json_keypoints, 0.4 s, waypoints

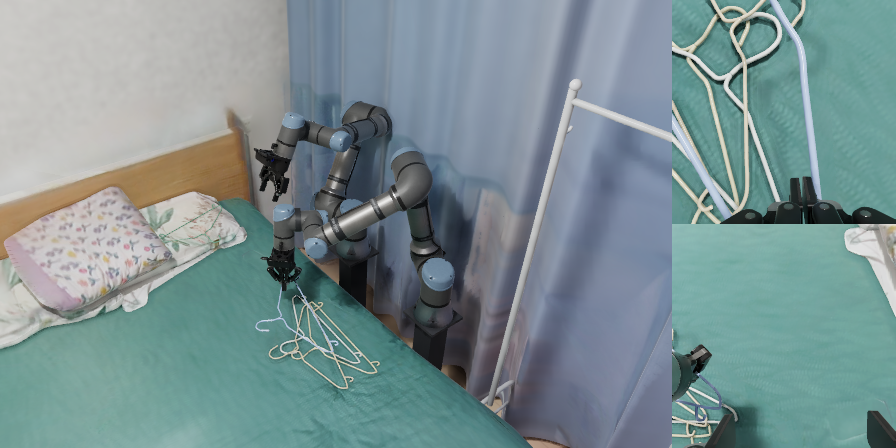R 376 -300 413, 44 1 -90, 1 -100 -1, 88. L 448 -95 144, 14 15 -98, 71 -70 0, 5. Camera 1254 1326 1598, -48 -65 -58, -81 59 0
{"right": {"points": [323.2, -301.0, 520.6, 375.1, -245.8, 413.0, 376.6, -353.4, 412.4]}, "left": {"points": [430.9, -112.1, 261.6, 457.3, -103.4, 144.1, 439.3, -85.7, 144.1]}}

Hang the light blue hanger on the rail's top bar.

{"left": {"points": [458.6, -27.1, 323.1, 494.9, 3.1, 212.3, 479.3, 15.7, 212.5]}}
